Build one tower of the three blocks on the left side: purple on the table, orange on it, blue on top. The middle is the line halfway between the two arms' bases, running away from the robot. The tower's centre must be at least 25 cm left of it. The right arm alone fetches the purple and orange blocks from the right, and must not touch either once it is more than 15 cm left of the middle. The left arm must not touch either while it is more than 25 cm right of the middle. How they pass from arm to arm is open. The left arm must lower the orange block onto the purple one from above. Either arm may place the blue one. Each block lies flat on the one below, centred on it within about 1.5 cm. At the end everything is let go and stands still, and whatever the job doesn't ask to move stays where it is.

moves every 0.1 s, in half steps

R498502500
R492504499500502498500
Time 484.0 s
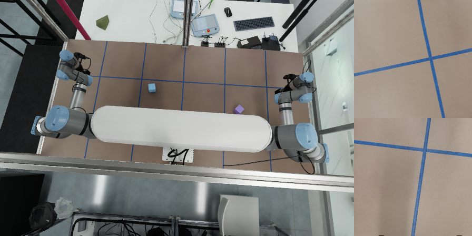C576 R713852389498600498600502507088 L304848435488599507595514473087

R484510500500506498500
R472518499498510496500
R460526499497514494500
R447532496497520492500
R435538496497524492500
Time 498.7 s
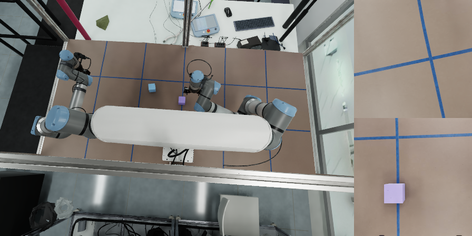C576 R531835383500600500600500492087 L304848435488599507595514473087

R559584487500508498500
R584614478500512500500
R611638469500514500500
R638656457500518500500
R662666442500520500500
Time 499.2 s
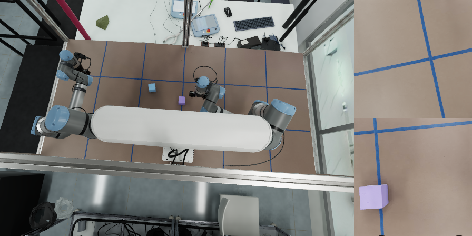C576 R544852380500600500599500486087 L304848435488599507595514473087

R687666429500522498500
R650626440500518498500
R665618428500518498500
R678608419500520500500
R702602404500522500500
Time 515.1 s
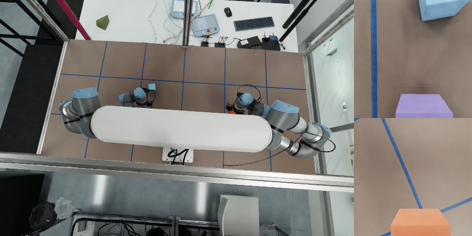C576 R608845351500600500589500455055 L431887377500600500600500493054

R459560543500492500490
R428598569500486500490
R390630594500480500490
R348654615500476500490
R370626594500480500490
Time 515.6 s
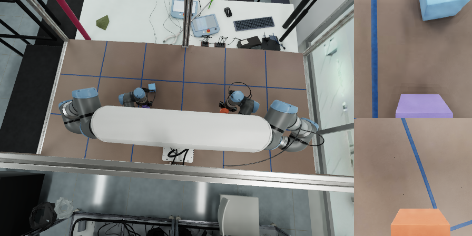C576 R599857360500600500592500460055 L431888377500600500600500493054

R337630602500478500490
R303630608498476498490
R335602586498480498490
R297602593498476498490
R267594592500474500490
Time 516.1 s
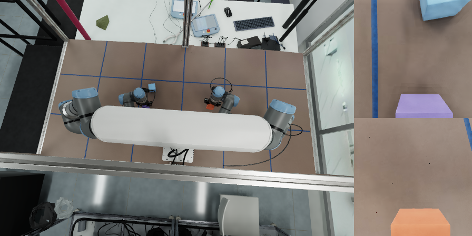C576 R570877376500600500596500472055 L431888377500600500600500493054

R309572571500480500490
R281564570500478500490
R266550564500478500490
R251538560500476500490
R302524544500480500490
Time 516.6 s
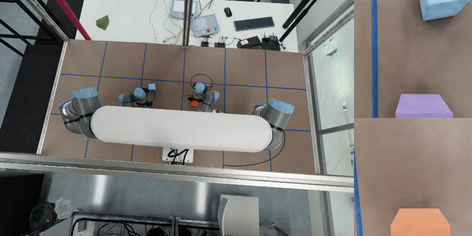C576 R541886387500600500598500483055 L431888377500600500600500493054

R315512536500482500490
R342504525500484500490
R373500519500488498490
R411500511500492498490
R446500506
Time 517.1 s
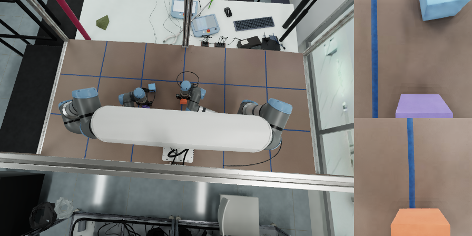C576 R515887392500600500600500491055 L431887377500600500600500493054

R472500501
R488502499
R494502499
R498502498
hold
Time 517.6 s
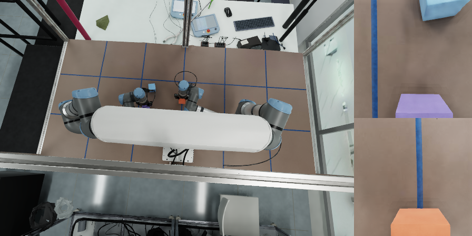C576 R512887392500600500600500492055 L431887377500600500600500493054

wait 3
R500512500 L500512500
R500524500 L500524500
R500528500 L500528500
R500534500 L500536500
R502536500 L500538500
R502532500 L500532500
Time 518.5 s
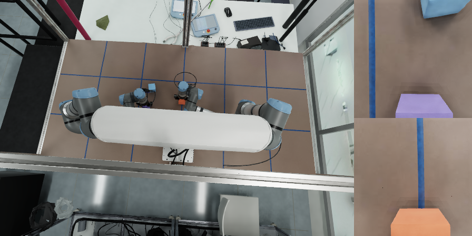C576 R512891392500600500600500492055 L431891377500600500600500493054

R504526500 L500526500
R504518500500500500533 L500520500500502500533
R504512500500500500533 L500514500500502500533
R504508500500500500533 L500510498500502500533
R502506502500500500533 L500506498500502500533
